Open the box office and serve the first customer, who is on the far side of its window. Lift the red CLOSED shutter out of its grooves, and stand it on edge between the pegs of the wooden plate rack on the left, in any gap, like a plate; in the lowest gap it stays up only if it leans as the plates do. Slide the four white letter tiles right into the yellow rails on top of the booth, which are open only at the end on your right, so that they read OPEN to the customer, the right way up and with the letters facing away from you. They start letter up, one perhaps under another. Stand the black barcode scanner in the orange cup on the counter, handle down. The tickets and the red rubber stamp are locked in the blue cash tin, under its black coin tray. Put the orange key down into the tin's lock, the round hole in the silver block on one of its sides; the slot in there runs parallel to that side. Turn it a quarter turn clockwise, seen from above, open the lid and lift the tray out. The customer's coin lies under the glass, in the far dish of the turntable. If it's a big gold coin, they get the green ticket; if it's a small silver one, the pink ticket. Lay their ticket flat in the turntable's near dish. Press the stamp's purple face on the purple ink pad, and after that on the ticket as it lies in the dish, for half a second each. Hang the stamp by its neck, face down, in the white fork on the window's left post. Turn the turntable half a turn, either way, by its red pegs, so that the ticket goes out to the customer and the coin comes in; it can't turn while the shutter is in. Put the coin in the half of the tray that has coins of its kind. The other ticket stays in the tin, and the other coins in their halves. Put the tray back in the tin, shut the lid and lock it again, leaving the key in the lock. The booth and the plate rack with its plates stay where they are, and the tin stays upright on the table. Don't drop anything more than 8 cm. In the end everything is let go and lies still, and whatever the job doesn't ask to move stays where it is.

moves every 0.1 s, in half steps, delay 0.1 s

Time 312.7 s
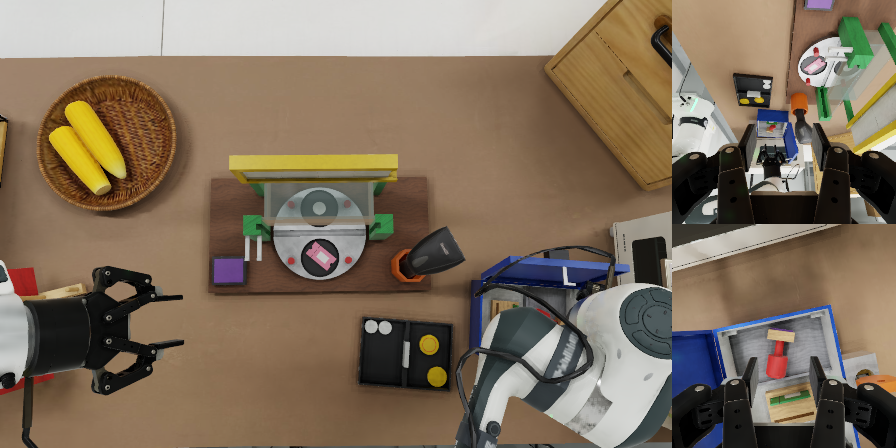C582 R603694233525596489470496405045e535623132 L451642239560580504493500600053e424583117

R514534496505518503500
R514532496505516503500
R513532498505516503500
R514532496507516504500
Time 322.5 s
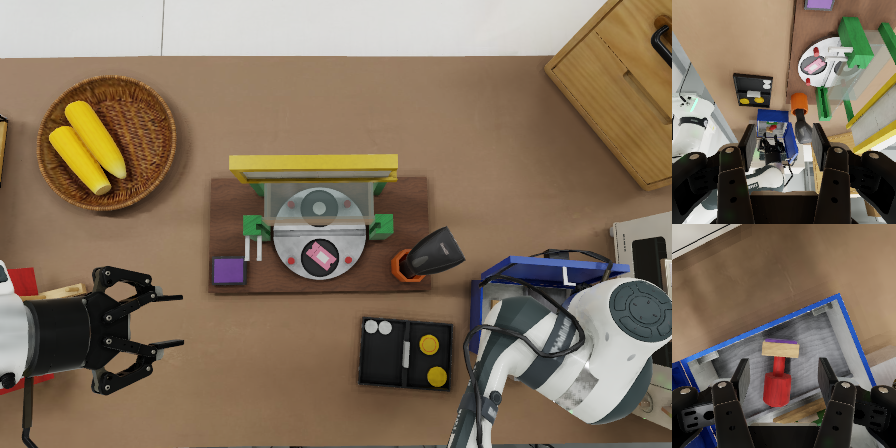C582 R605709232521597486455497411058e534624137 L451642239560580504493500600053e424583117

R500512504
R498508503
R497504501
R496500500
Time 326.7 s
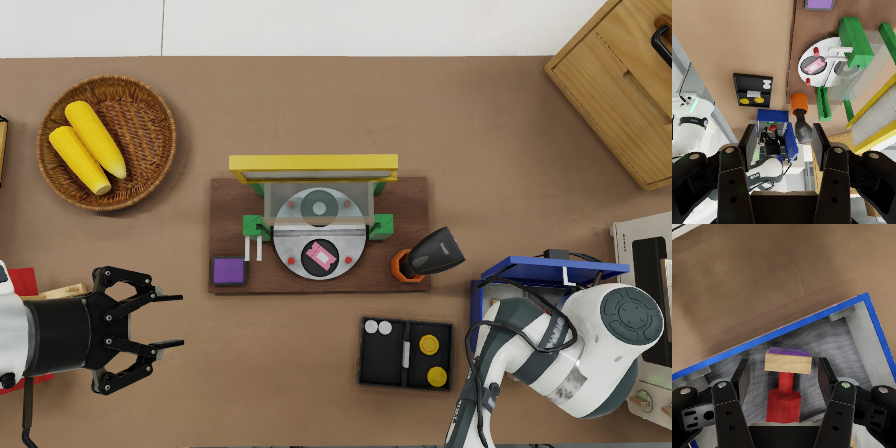C582 R607718233520597488455499411058e534624139 L451642239560580504493500600053e424583117

hold
R499500497500500500460
R499500497500500500460
R499500497500500500460
R499500497500500500460
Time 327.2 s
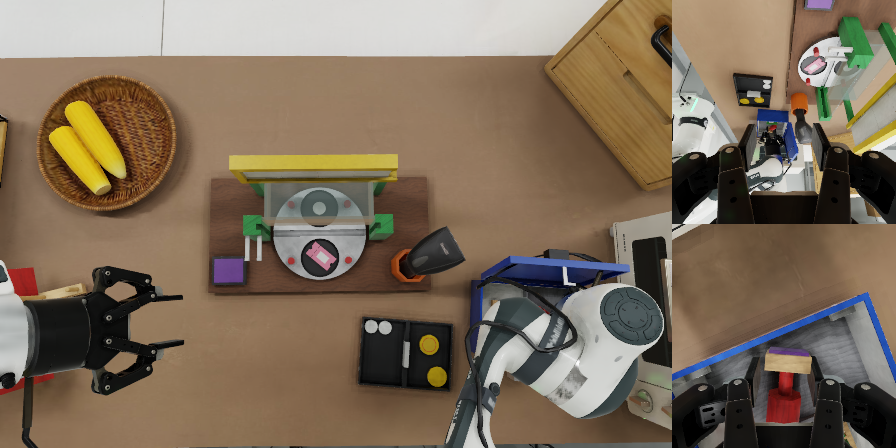C582 R607718233520597488455499411033e534624139 L451642239560580504493500600053e424583117

R499500497500500500466
R499500497500500500466
R499500497500500500466
hold
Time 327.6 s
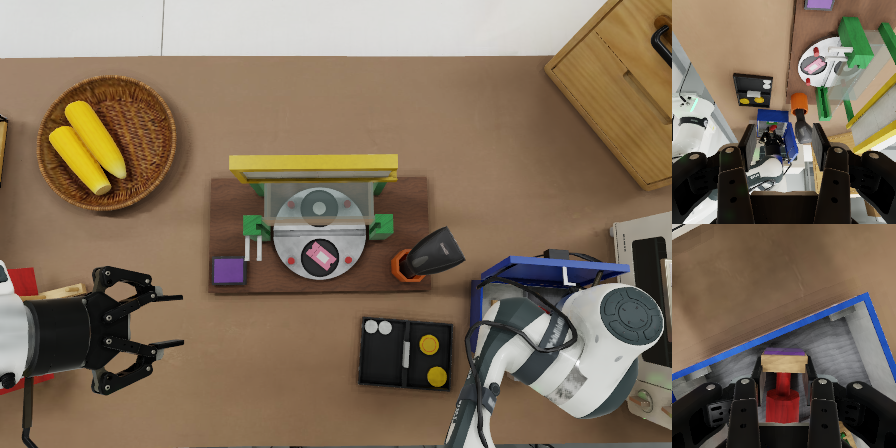C582 R607718233520597488455499411033e534624139 L451642239560580504493500600053e424583118

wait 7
R498476499 L498500508498512495500
R496452500 L496500516496524491500
R495424502 L492500523494534485500
R496402503 L490502535494540483500
R497410505 L490504535493534484500
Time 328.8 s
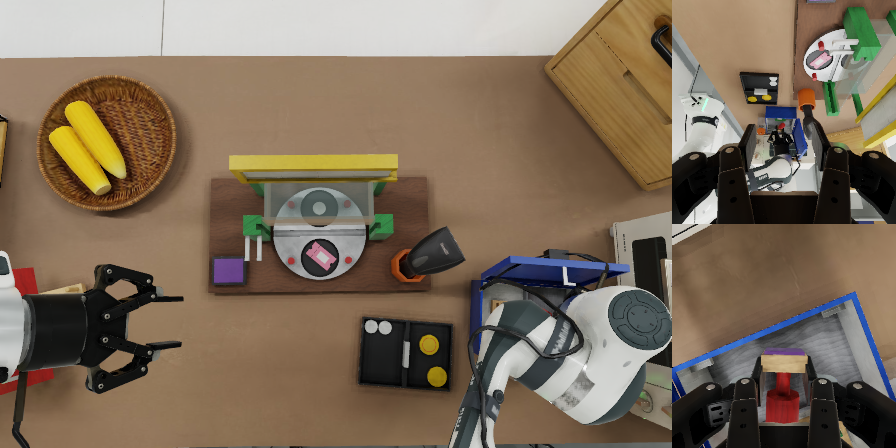C582 R606712232519598489455498411033e535623137 L451641239563578499502500600053e422582122

R492406507 L489506537493534487500
R487404507499504497490 L490506534492534489500
R484402507 L490504531494536490500
R474400506501506498490 L488506530494536490500
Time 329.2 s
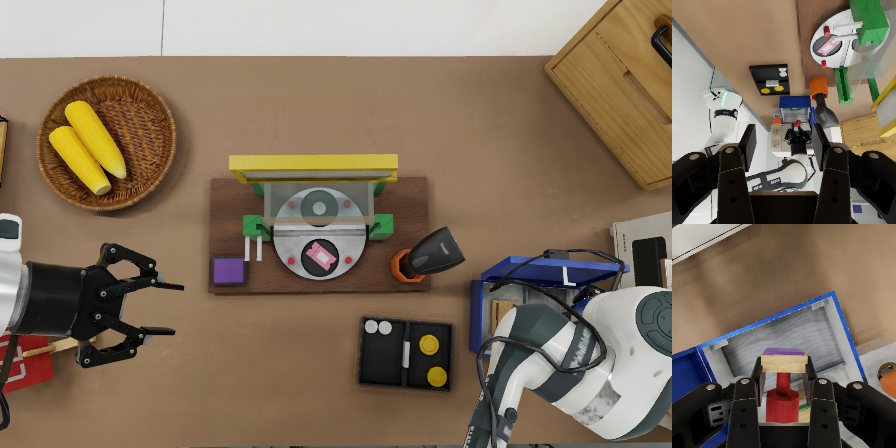C582 R603700233517598490456498410033e536621134 L450641243568572487517502599053e417581134

R465400506501506498490 L485508531494538490500
R461406504501506498490 L485508531495536493500
R455408503503506499490 L484510532495536493495
R451410502504508500490e509488475 L484510532495536493495
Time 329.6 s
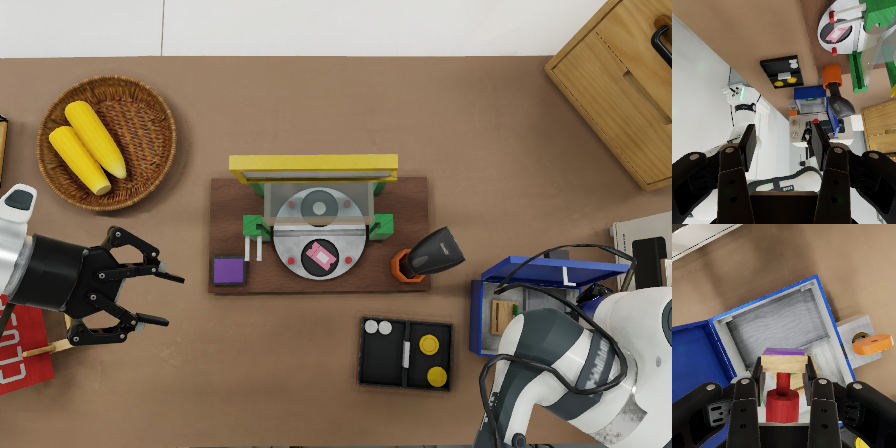C582 R596687234513599491456498410033e538619130 L449641246570567474534501594053e412583146

R449408501504508500490e511488476 L485510531495536493500
R463428500503508499490 L487510527496528495500
R462428502502508501490 L487510527496528495500
R460428503502508501490 L485510526496530495500
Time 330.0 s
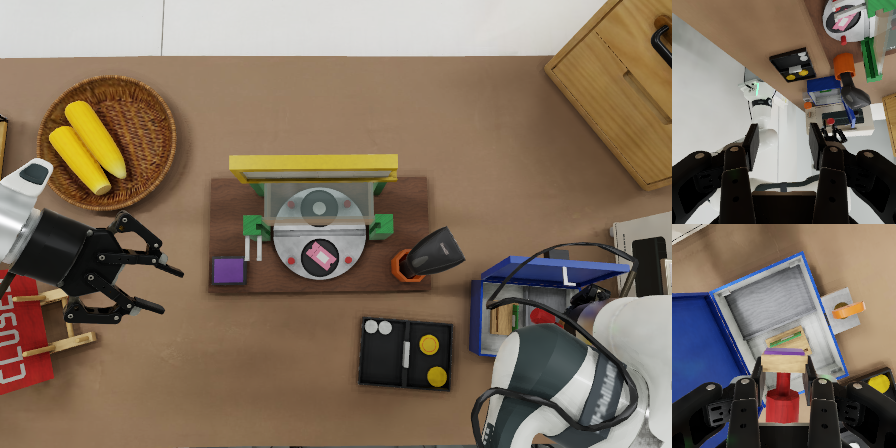C582 R588677234510599494455499411033e539617126 L448641248569563464546501589048e408586157

R452418503503508504490 L485510526497534494500
R464432503502508501490 L488512525497528496500
R458430502503508502490 L490514522498520499500
R451432502503508504490 L493512517499512502500
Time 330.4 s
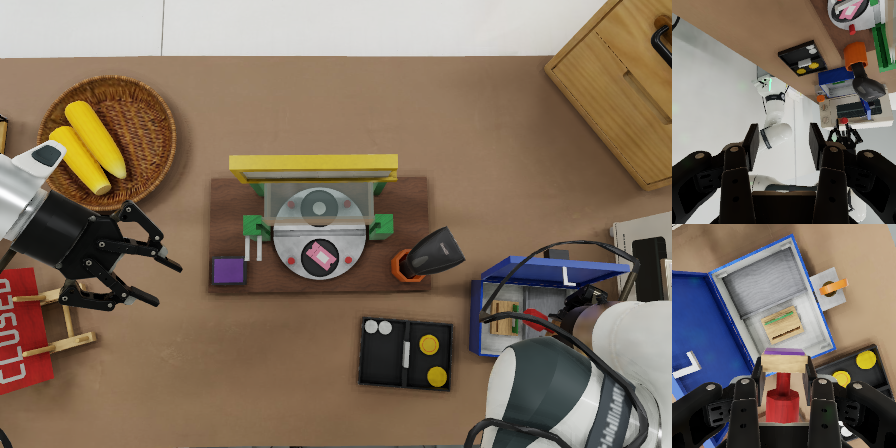C582 R581669235508600496454500411033e540617124 L447641250567559456555500583048e406589164

R439424503503508506490 L492510510501510503500
R452438503503508504490 L493508505500508504500
R443440507503508506490 L494510503500506504500
R434444507504510509490 L497510505500504504500
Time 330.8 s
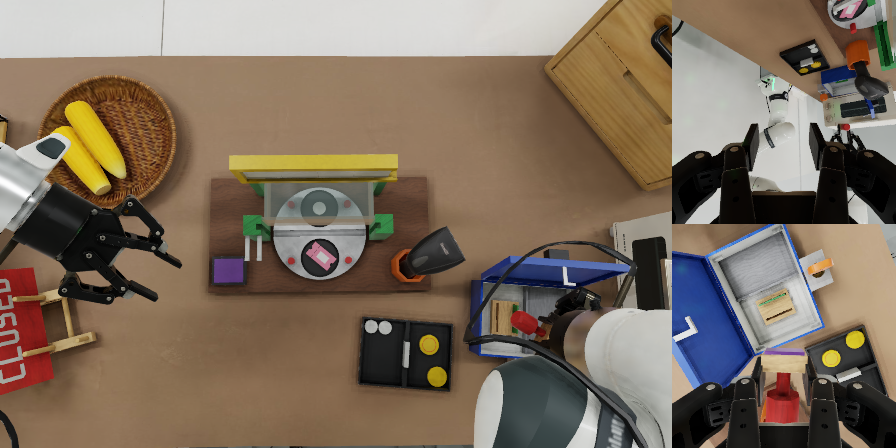C582 R573661234506600497454501411033e540616123 L446641251566560454557500582048e405590167

R422440509505510512490 L498508503
R439450507504508509490 L499506502
R434454507504508509490
R427458508503508511490
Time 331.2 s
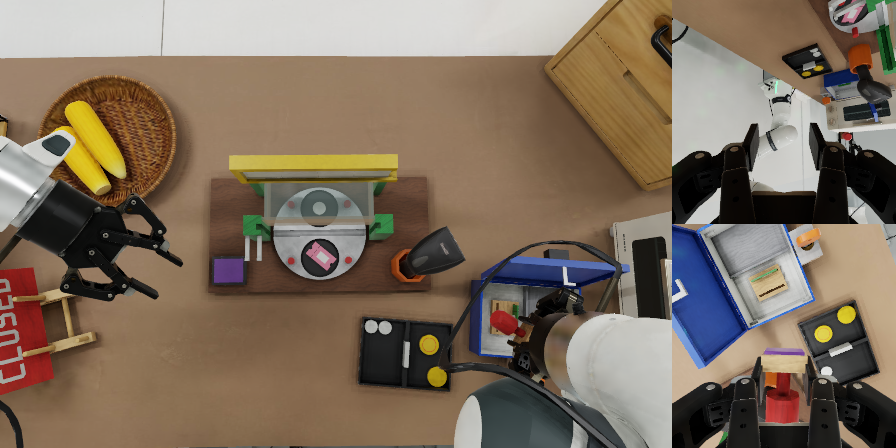C582 R564656235502600500453501412033e541616121 L446643252565560453558501581048e405591168

R414458507505510512490
R434464507504508509490
R431470505504508509490e514484496
R425476507504508509490e512486495
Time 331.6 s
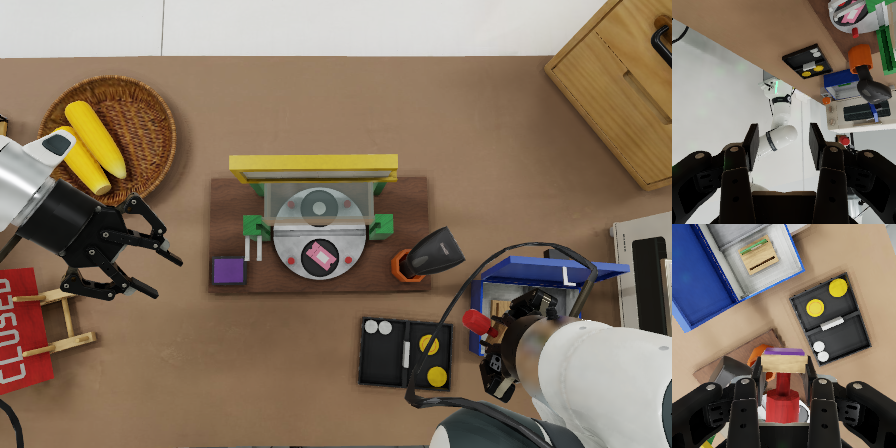C582 R552652235497600503452501413033e541616119 L446643252565560453558501581048e405591168

R411478508503510511490
R431482510502508508490
R427488512502508508490
R422494516504508509490
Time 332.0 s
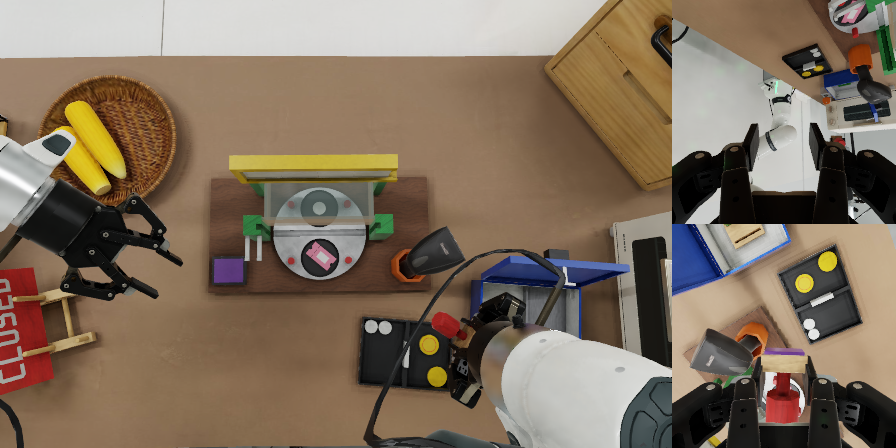C582 R541651234493600505450501413033e542616117 L446643252565560453558501581048e405591168

R410496518504510509490
R431496517504508505490
R429498518506508506490
R423502519508510507490
